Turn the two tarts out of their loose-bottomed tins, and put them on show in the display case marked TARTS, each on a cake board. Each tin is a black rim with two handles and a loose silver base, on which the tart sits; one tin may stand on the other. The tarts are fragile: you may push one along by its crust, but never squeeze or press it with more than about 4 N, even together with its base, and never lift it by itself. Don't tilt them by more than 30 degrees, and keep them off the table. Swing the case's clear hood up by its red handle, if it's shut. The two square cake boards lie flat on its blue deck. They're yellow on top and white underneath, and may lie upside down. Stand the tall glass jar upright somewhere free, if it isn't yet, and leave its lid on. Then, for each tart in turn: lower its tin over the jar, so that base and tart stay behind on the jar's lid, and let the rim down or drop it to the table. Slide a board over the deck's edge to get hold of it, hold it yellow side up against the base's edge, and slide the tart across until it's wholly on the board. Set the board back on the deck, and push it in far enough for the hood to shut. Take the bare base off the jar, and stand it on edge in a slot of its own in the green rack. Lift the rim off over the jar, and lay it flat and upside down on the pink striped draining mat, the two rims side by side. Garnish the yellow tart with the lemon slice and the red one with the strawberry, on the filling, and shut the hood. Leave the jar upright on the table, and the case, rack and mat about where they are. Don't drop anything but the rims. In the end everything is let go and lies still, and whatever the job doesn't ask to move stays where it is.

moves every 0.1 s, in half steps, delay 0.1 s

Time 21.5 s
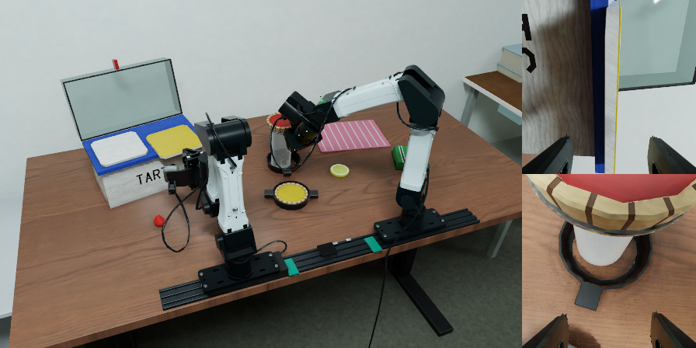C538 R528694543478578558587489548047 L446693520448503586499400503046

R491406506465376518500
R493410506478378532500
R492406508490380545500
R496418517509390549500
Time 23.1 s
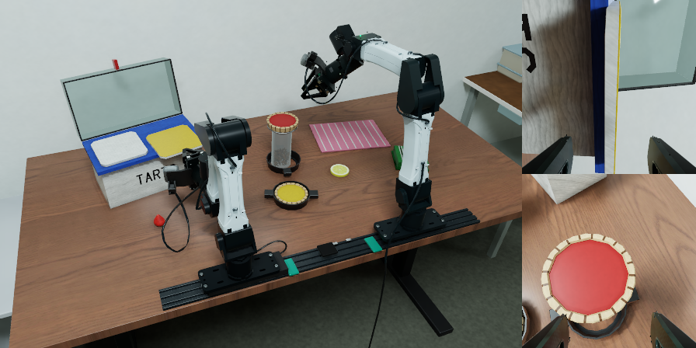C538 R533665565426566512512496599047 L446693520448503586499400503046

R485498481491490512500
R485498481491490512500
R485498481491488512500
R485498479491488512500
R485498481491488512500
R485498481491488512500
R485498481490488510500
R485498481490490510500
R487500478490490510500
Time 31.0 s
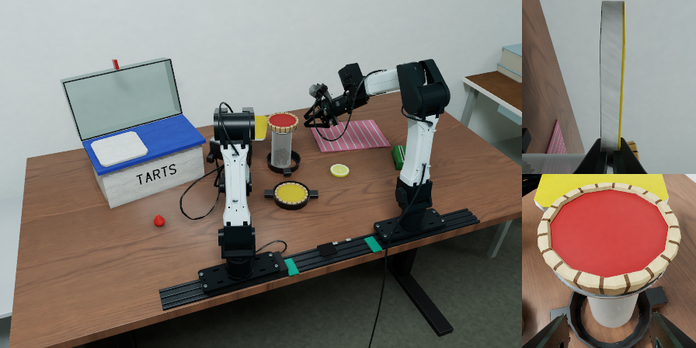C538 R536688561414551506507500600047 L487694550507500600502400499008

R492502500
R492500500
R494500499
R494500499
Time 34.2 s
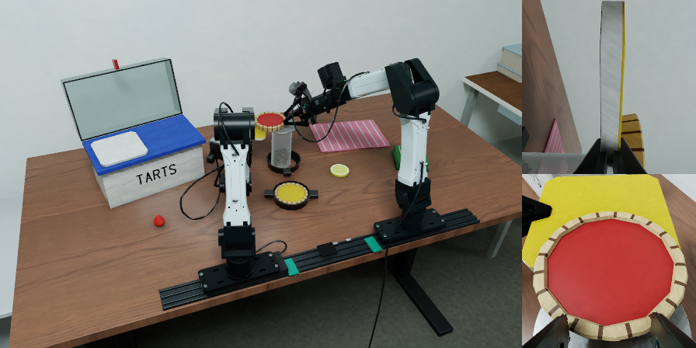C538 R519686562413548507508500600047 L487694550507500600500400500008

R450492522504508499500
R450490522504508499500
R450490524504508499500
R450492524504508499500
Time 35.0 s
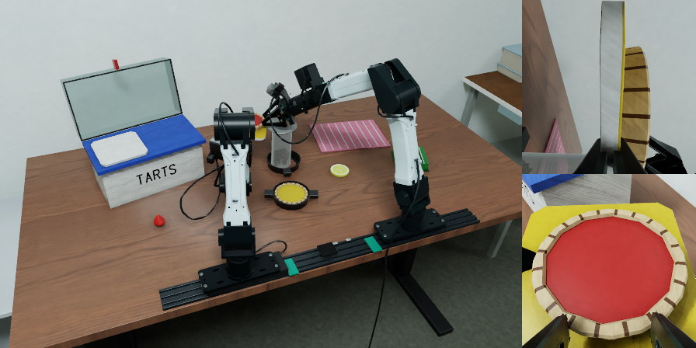C538 R501688563413548506508501600047 L487694550507500600500400500008

R475486518506504501500
R504448516505506503500
R527412512504508507500
R553404508482530512500
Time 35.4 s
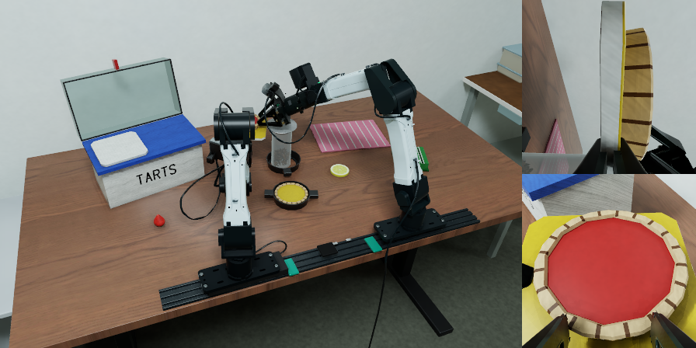C538 R499688563413549505507503600047 L487694550507500600500400500008

R573394504463552519500
R577406495441568528494
R565430489426576535494
R575458489416578544500
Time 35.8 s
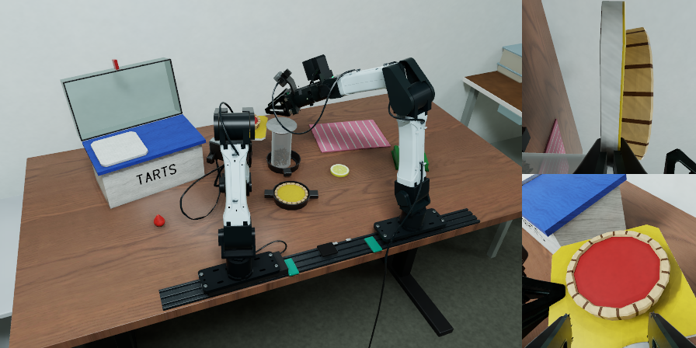C538 R508674560410540517529527592042 L487694550507500600500400500008

R591474494411578549500
R600486490410572555500
R606492490413568561500
R602512489412562565500
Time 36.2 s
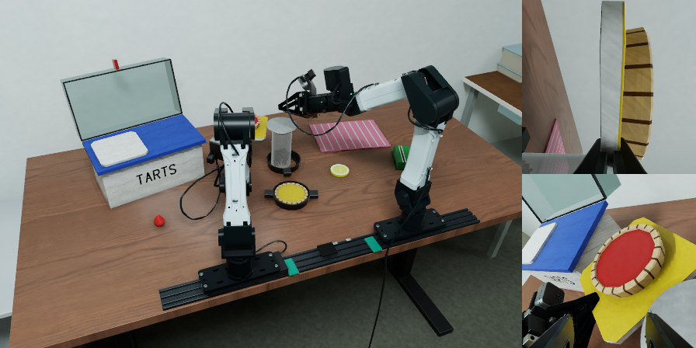C538 R520672554409525532540569560042 L487694550507500600500400500008

R596526488411556569500
R578562492411548567500
R563590496412540565500
R548592505427532556500
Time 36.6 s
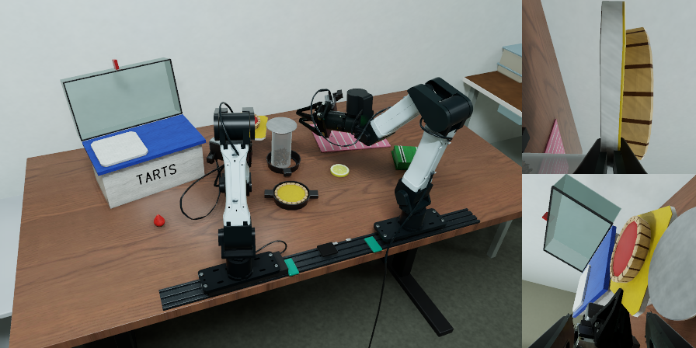C538 R530677549410507543521594527042 L487694550507500600500400500008

R540590512438526545500
R521554520465522528500
R504536528483516516500
R500518529495514507500
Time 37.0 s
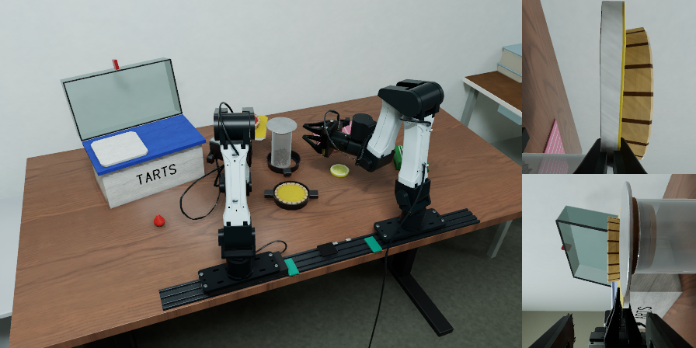C538 R534689549414499550499600500042 L487694550507500600500400500008

R495508524498510502500
R498494519502510502500
R500488518505510503500
R502488518504510501500
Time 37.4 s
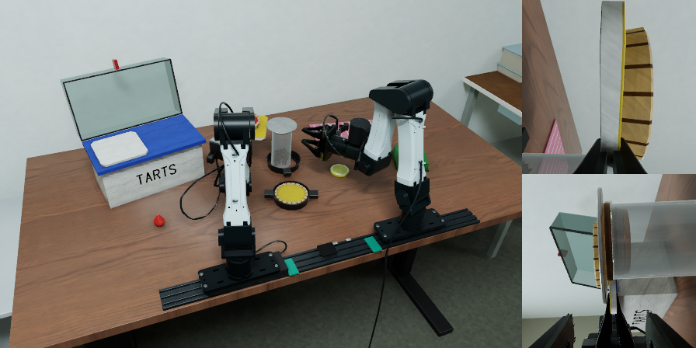C538 R533692549414501551499600497042 L487694550507500600500400500008

R502490518504508501500
R504488518506508501500
R502488518506508501500
R502488518504508501500
R504488518504508501500
R504488518506508501500
R502486518506508501500
R502488518504508501500
R502488518506508501500
R504486518506508501500
R502488518504508501500
R502488518504508501500
R495484532507512503490 L484490502504500501493
R486482546509516502490 L470478503507502503493
R476480555509516502493 L448456489507490503493
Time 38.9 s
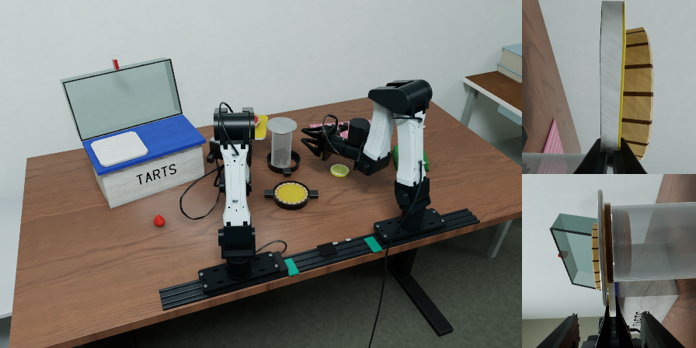C538 R533692551414500551499600498034 L486693550507499600500400499008

R472480556508516500500 L433434476509476502493
R474482547508514500500 L430418465506468501493
R478484538508512500500 L425430458498462498493
R484490530506510499500 L411456452493458497493
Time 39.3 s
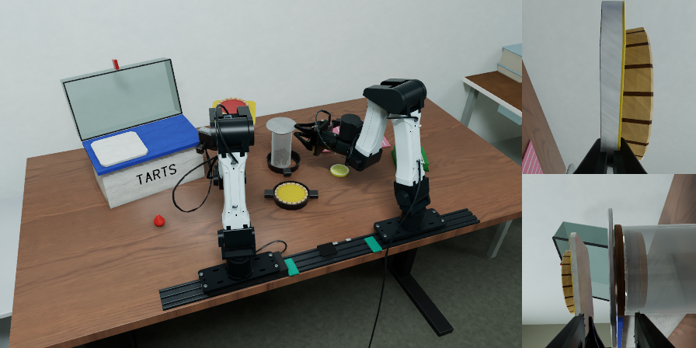C538 R527691556416499554498600499030 L476678546496493600501400494008

R488490527506510499500 L400474447495458497493
R497494515504508499471 L390506447491460496493
R503500503502504500471 L388530448487462495493
R505500503502504500493 L387552454484460493493
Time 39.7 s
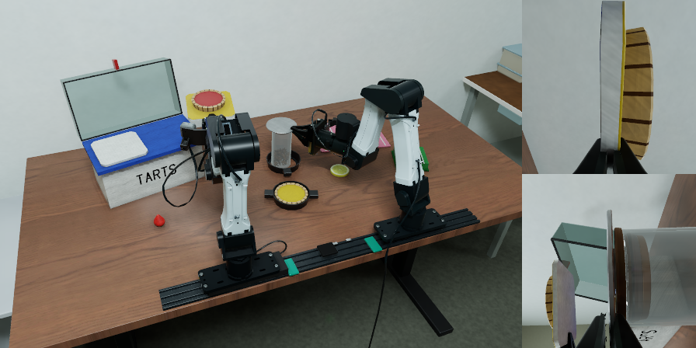C538 R525691557415499553498600499003 L459671539476492597502400493008

R505500505 L390566457484456493493
R505500505 L403582461484456493493
R505500505 L413602462484454491493
R505500505 L442608472484468491493
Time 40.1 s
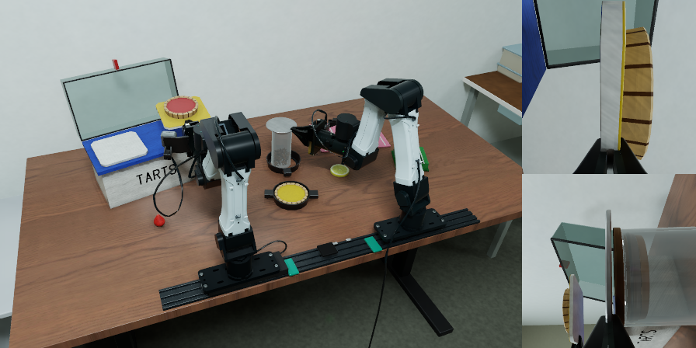C538 R525691557415499553498600499003 L446673534459492591503400493008

R505500505 L463602480484478491493
R523464503512508497499 L480584486486488493493
R540430503520512498499 L487572489488492494493
R575386534536528477499 L491560490488494494493
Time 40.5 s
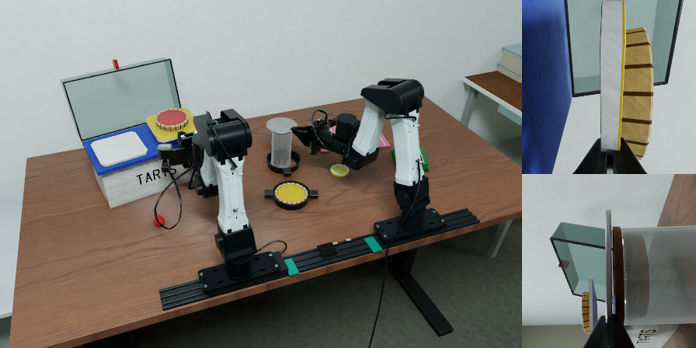C538 R526691556415500553499600499003 L441681532451493587503400494008

R600348572551542462499 L491554490486494493493
R630336592559550445499 L491550490486494493493
R639336598563552436499 L491546490487494495493
R654364584556548424499 L493546489487494495493
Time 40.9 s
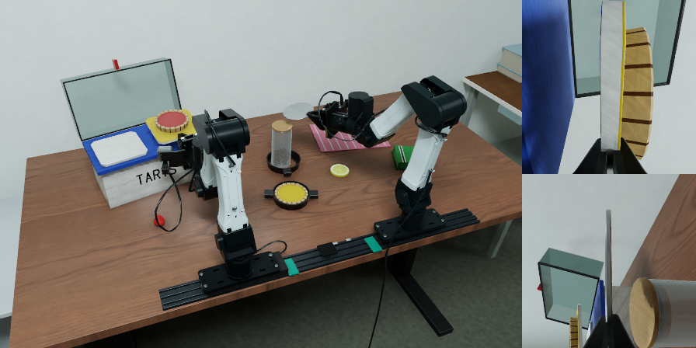C538 R540678564427515566524597505003 L441682532451493587503400494008

R664386571548544415499 L493548489486494493493
R676408552539538411499 L493548489486494493493
R679420539534532408499 L493546489487496495493
R681440522526524408499 L493546489487496495493
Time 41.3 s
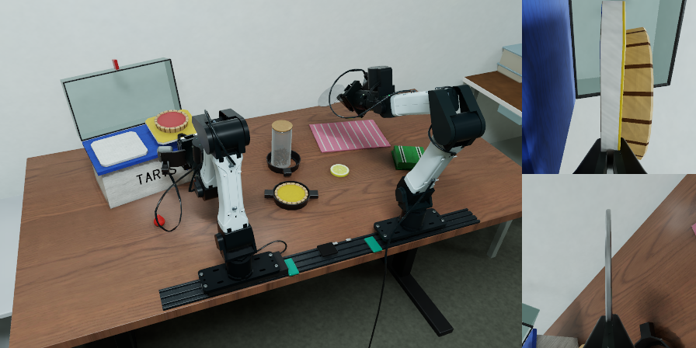C538 R570671574455538581568573504003 L441683532450493586503400494008

R681454512518518408499 L493546489487496495493
R671472496511510413499 L493546489487496495493
R661482486508502418499 L493546489487496495493
R655516467500496426499 L493546489487496495493
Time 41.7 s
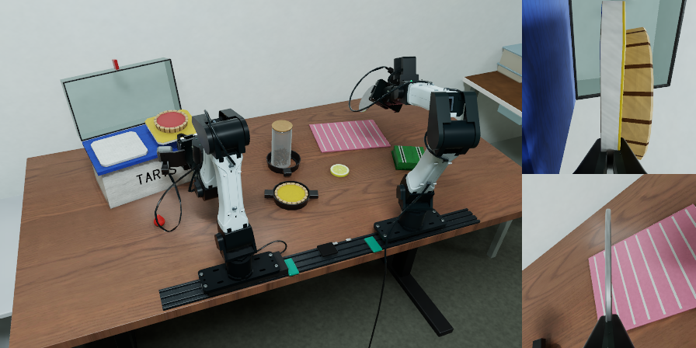C538 R594674573478553582589544495003 L441683532450493586503400494008

R649546454491492432499 L496546491487496495493
R636564447485486442499 L496546491487496495493
R623578445479484452499 L496540493488496494493
R607568455483488461499 L497536495490496494493
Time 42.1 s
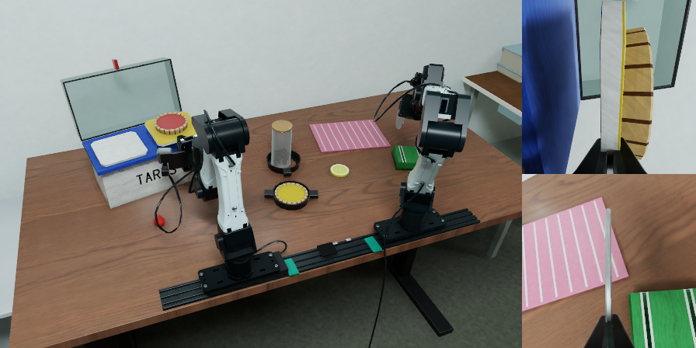C538 R620684566497565576598516491003 L440684531450494586503400495008

R593566458485492469499 L497536495490496494493
R559554470489494480499 L497536495490496494493
R536542486497498488499 L497536495490498494493
R515526495501498494499 L497536495490498494493
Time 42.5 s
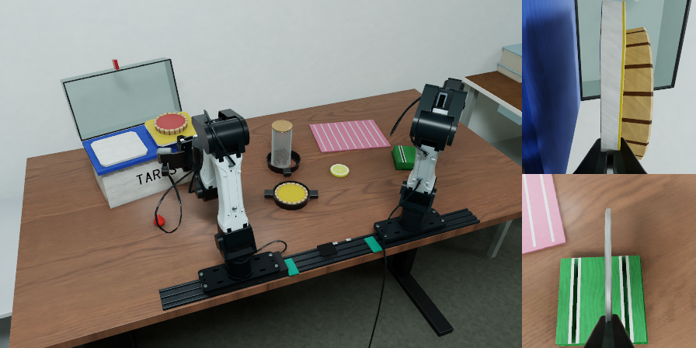C538 R633696560504572570600503491003 L440684531450495586503400495008

R511518495 L497536495490498494493
R509506496 L497536495490496494493
R512498497 L497536495490496494493
R512496497 L497528495493498495493
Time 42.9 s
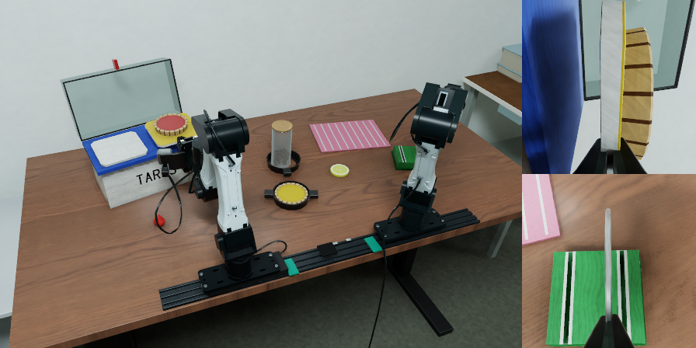C538 R634700560504572569600503492003 L440686531449496586502400497008

R512494497 L497522497495498497493
R512494497 L499522496495498497493
R512494497 L499520496495498497493
R510494498 L499514496
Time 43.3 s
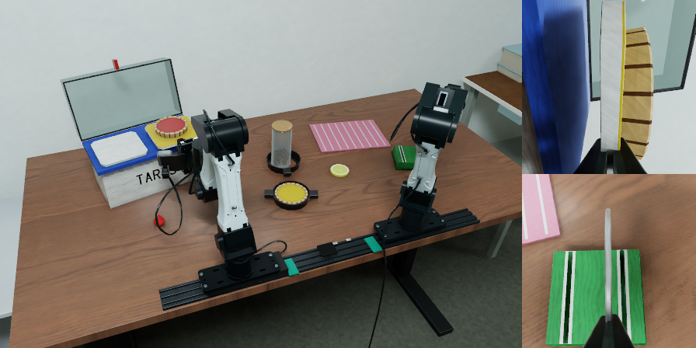C538 R634700560504572569600503492003 L440687531449497586502400498008

R510494498 L499514496
R508494498 L499514496
R507496496 L499514496
R508494498 L499514496
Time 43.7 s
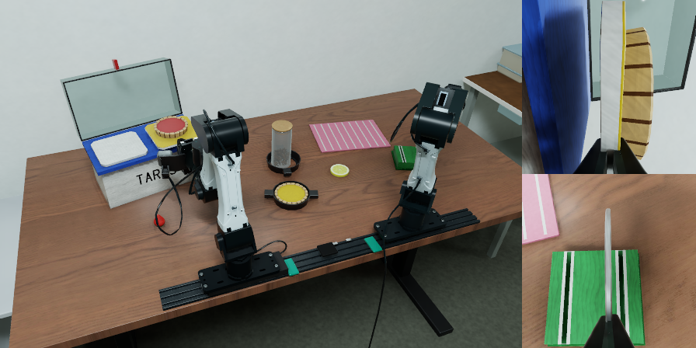C538 R634700560504572569600502492003 L440687531449497586502400498008

R506496499 L499514496
R504494499 L497512497
R504494499 L498510498
R504496499 L498506498
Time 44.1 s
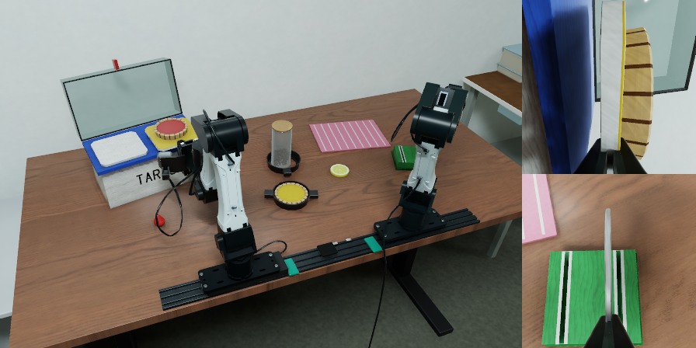C538 R634700560504572569600502492003 L440688531449499586501400499008

R504494499 L498504498
R504496499 L500502498
R504496499
R504496499
R503496497
R504496499
R504496499
R502496500
R507510496 L498522502495500497493
R511524495500498498499 L498542502492500494493
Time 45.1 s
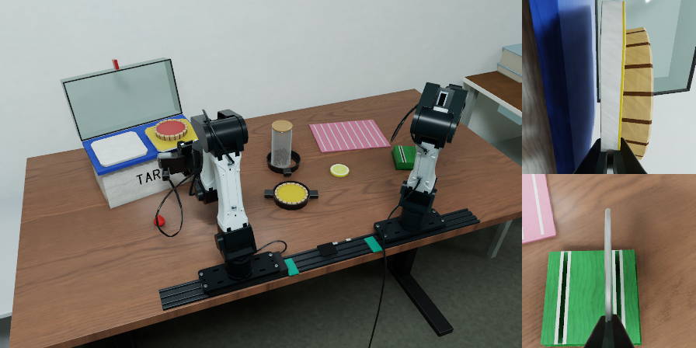C538 R635700560505572570600501492003 L440689530448499586501400500008

R511528495 L500544502492500494493
R509524496 L500532502495500495493
R504506499502500500499 L502528500495500495493
R500494502 L502530500493500495493
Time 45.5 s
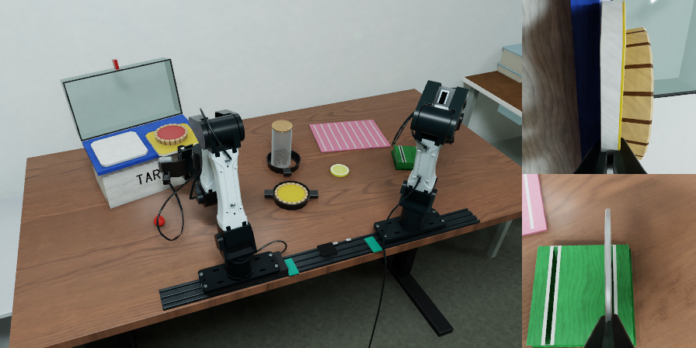C538 R637703560505572569600501492003 L440693531448501586500400501008

R498494500 L502516500495500497527
R498494500 L500502498498500500527
R498494500 L500502498498500500518
R498494500
